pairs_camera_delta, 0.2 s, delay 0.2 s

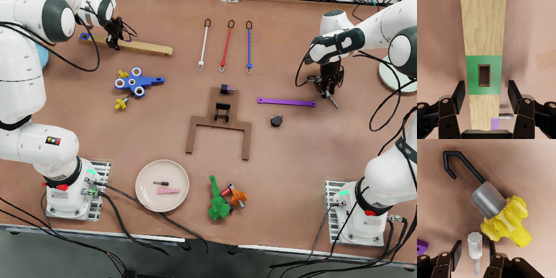R 514 -195 1329, 20 71 68, 88 -44 20, 42. L -410 -439 1418, -1 38 93, 19 -91 37, 60. Camera 1153, 1 -39 -92

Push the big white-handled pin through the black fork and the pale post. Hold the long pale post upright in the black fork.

R: position x=+1 y=-2 z=-1 rotation rx=+0.0 ry=+0.5 rz=-0.7 grip=-1 | L: position x=+0 y=+1 z=-2 rotation rx=-0.2 ry=+0.1 rz=+0.2 grip=-1
